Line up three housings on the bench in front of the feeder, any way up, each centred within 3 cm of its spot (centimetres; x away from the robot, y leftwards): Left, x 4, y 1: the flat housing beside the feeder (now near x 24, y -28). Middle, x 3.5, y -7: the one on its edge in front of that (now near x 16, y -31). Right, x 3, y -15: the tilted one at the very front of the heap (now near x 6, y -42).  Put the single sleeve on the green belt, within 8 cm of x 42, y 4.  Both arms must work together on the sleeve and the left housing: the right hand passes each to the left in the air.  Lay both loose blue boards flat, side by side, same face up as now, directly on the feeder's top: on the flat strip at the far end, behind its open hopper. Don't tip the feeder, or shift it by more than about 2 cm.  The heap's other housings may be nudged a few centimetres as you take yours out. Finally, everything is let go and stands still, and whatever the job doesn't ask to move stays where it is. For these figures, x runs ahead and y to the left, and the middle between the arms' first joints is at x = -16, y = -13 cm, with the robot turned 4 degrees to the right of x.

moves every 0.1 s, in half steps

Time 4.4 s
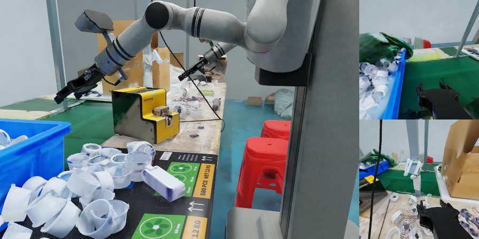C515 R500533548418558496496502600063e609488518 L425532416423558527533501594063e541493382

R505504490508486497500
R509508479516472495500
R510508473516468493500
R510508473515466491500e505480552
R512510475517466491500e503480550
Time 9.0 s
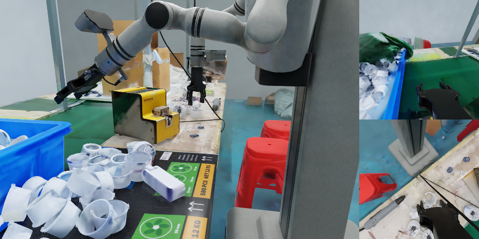C515 R518556510500600501426501432063e554475548 L425532416423558527533501594063e541493381

R499550492
R500546494 Le492492470
R500534498 Le492490464
R500524498 L499500492
R500514498 L500500496
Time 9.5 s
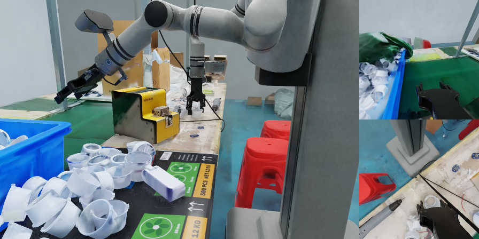C515 R517565510500600500426501432063e556478546 L426532417423558527533501594063e540492377

R502510498
R500504498498500502470 Le495494484
R500502500498500500470 Le495494484
R500500500500500500481 L498498494
R500500502500500500491
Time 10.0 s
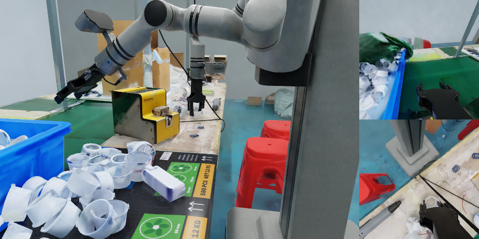C515 R517566509500600500426500433044e556478546 L425532417423558527533501594063e539491375

R500500502500498500491
R500500502500500500491
R500470500498502500490 L527494508512502497500
R500440500494502498490 L553486519524502492500
R498454504 L543492509518502493500
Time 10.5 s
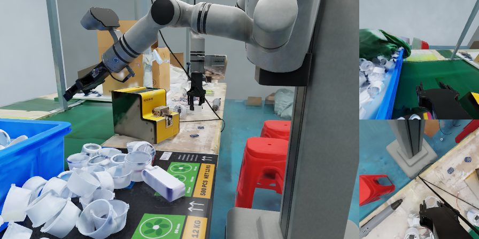C515 R517559509501600497426498433044e556476548 L431530419425557533534491593063e544491372

R507454508488506495490 L543494509518502495500e528492464
R514438503475512492490 L553488515524502494500e537490460
R510452507482510493490 L541492507518502495500
R525462508479510491490 L545490509520502493500
R534452506469514490490 L559482518526502492500
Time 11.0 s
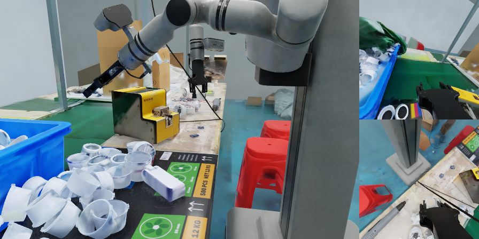C515 R521546509506597477421491440044e561471554 L443526423429553546536471589063e551489365

R525470512482512493490 L541492509518502495500
R529470508482512493490 L541492507518502495500
R536456500471512490490 L555484516526502492500
R528470506481510491490 L541492509518502493500
R519478491482510493490 L541492507518502493500
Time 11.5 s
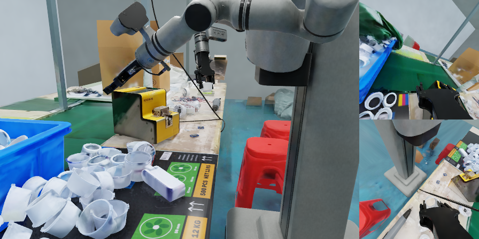C515 R527539510509591460415486449044e570468559 L454524426432548555536456582063e560487360

R518474473471514492490 L555482516526502492500
R515482483480510493490 L541492509518500495500
R506490468480510493490 L541490509518500495500
R499490446471514490490 L557484518526502492500
R499492458478510493490 L541492509520502493500
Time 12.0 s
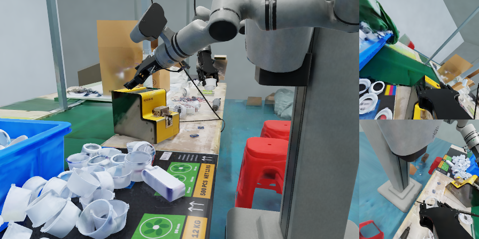C515 R530534501510579439409483463044e574471558 L468519431436539567535438570063e571482357

R491488456482508495490 L532492506518500493500
R484482441476510494490 L543486511522500493500
R482480441478510495490 L545488515522502493500
R481474447474512494490 L551486517524502492500
R478468445467514492490 L559482518529502490500
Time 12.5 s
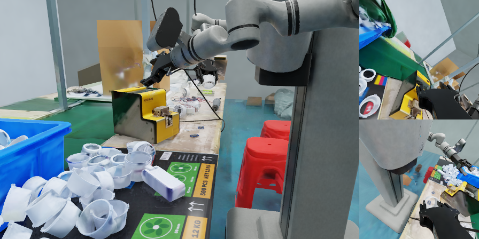C515 R526529488508563423405482475044e573476553 L479516435440529574533424556063e580481360

R486478463480508495490 L539490512520500493500
R486476465480508493490 L539488512520500493500
R479466459471512492490 L555482518528502492500
R486474469478508495490 L541488511520502493500
R486472467478510493490 L539486512520502493500
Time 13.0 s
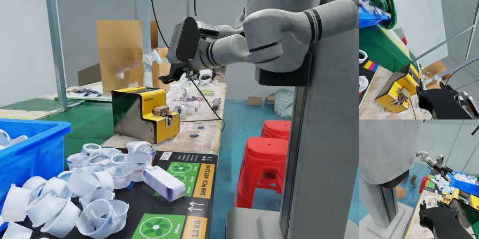C515 R522523479504546411402484487044e571480549 L490513438443518580529413540063e589480367

R479460457471514490490 L555480518526502494500
R484470469480510495490 L541488513520500495500
R482468469480510495490 L539488514520502493500e519490509
R475458458471512492490 L553482517526502492500e521488511
R480468465478510493490 L541488511518502493500
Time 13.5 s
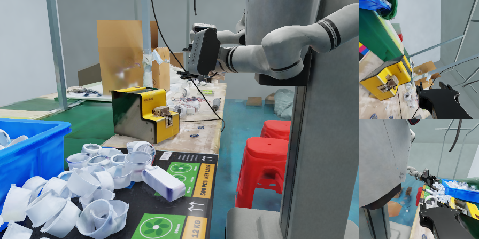C515 R518515470499528404401490498044e571484544 L502509442445506583525406523063e594478371

R482470469480510495490 L535488510518502495500
R478466467478510493490 L541484513522502495500
R480466467480510493490 L543486515520502495500
R487480481488506497490 L523492509510500497500
R489484487490506499490 L516494507510500497500
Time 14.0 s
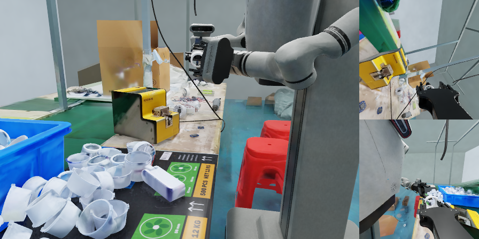C515 R514508463493512401400495507044e572488539 L511506445446496584521403509063e598477374

R489482485488506497490 L520492507512500497500e501494492
R489480485488506497490 L520492507510502497500e501494488
R489486489492506497490 L516496503508502495500
R491488491494504498490 L514494505506502498500
R493488492494504500490 L512496505506500500500
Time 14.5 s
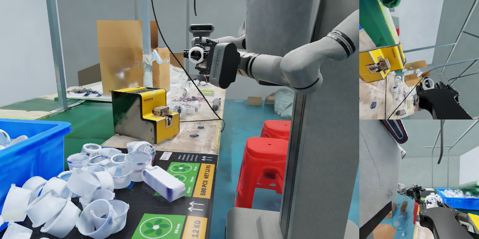C515 R512504459490505401401498510044e572489536 L516505446447491584519402502063e598476373

R492490493492504499490 L510496503506500500500
R492490493492504499490 L510494503506500498500e499496492
R493490492494504498490 L510494503506500498500e499496488
R494492496 L508500501
R496496498
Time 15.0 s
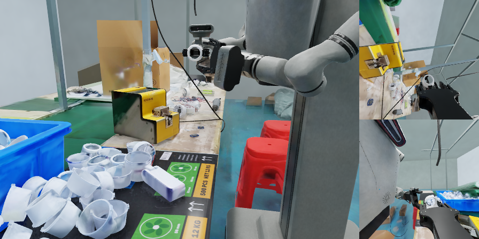C515 R511503458488500401401500512044e573490534 L518504447447489584517402498063e599475373

Re501496510
Re501496510
R496500504
R498500504
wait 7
L486496525
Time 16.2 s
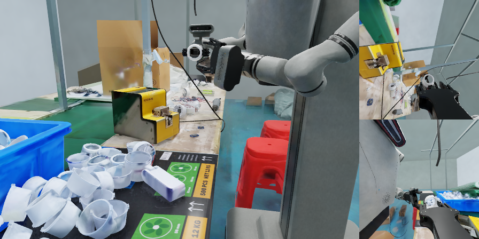C515 R511502458487500401401500513044e573490535 L518504447447489584518402498063e599475373

L471490548
L469488552
L471492544
L478496531
L485496521e485508491
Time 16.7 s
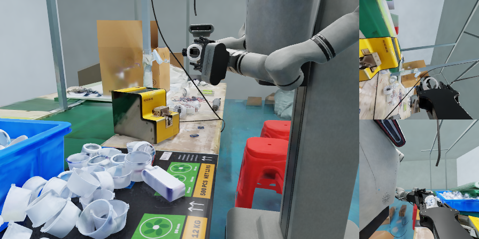C515 R511502458487500401401500513044e573490535 L511502458447488584518402498063e596479376

L491498513e487504485
L496498506
L498500502500500500471
Re499494510 L498500500500500502471
Re499494510 L498500500500500500482
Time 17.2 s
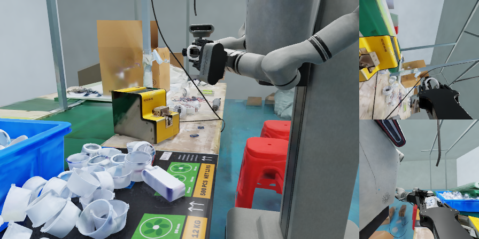C515 R511502458487500401401500513044e573489536 L511502459447488584518402497045e594480375

L498498500500500500490
L498498498500500500490
L498498498500498500490
R500500498500500500520
R500500500500500500520
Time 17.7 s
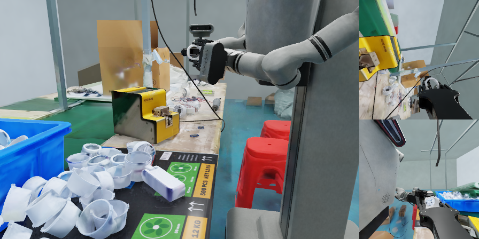C515 R511502458487500401401500513054e573489536 L511502459447488584518402498045e595480375

R500500500500500500514
hold
hold
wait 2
R499502512502500498500 L493502478498500500490
R499504522504502496500 L483504455496500500490
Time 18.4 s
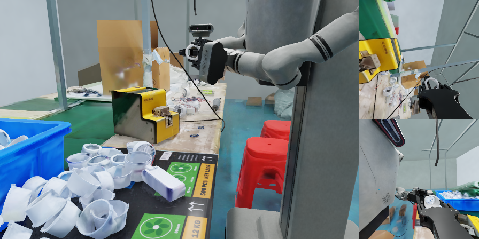C515 R511503458487501401401501513062e573489537 L510502458446489584518402498045e595479374

R493508518509510491500 L461512460486502503490
R489512511513516487500 L443516480476502504490
R486514507515516487500 L441516488474502506490
R486514507515514487500 L441518486472502506490
R484516505517514487500 L437520486472502504490
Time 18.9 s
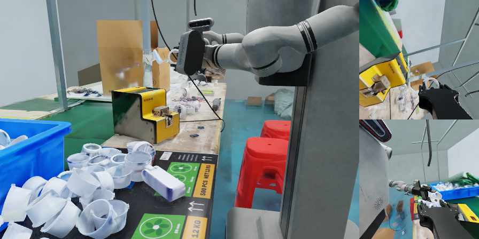C515 R507505461475515404404511526062e581487540 L495506450447505584520404518045e584480363

R486516505515514487500 L439518486474502506490
R486516507515516487500 L439520486472502506490
R484516507517516485500 L435520486472502506490
R486514505517514487500 L439516486474502506490
R484514507517514489500 L441516486472502506490
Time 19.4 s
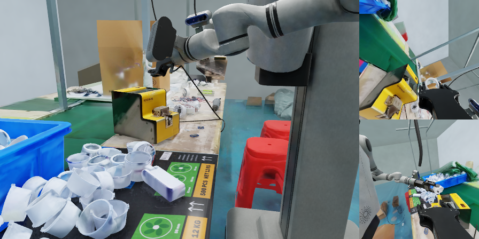C515 R504508462466532412411519541062e585485543 L478511446446522581522411539045e565477350

R484516507517516487500 L437518486470502506490
R486514507515514489500 L441516486472502506490
R486514505515514489500 L441516484472502508490
R482514505517516487500 L437518482470502508490e374420474
R484512505517512491500 L441514484474502508490
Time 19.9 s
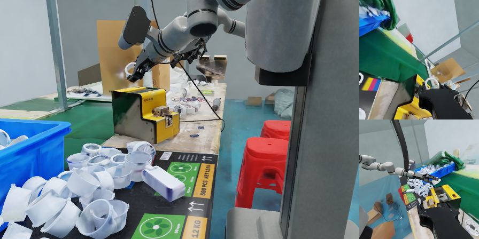C515 R500512464459548423422525557062e583483546 L463517442446539574525423559045e538463341

R486512507515510491500 L441514482476500504490
R488512505515510489500 L436518478474500504490e399422515
R488512505517512489500 L426514477474502506490
R492508503512506495500 L451504487482504507490
R492508501510506493500 L455508489484500505490
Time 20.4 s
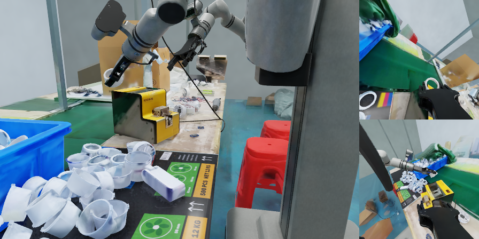C515 R497514465457560432429524566062e576482547 L450520438445550567527435571045e519449344

R488514505513512487500 L447522479476500504490
R486510503515512489500 L432514476474500506490
R486514505517512487500 L433516480472502506490
R484516507519514485500 L435524480470502506490
R488510505515510489500 L449512487478500505490
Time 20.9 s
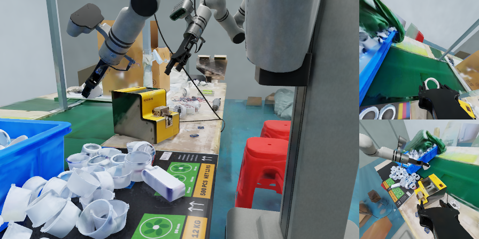C515 R493518468458574448444524579062e562482543 L436528431443563553529455585045e504437356

R486514507515510487500 L457522493476500506490
R483522511517516483500 L453542487470502506490
R486514507513512489500 L462528494478502503490
R481524515513510489500 L482540499484496499490
R470542530515512485500 L486558499478498501490
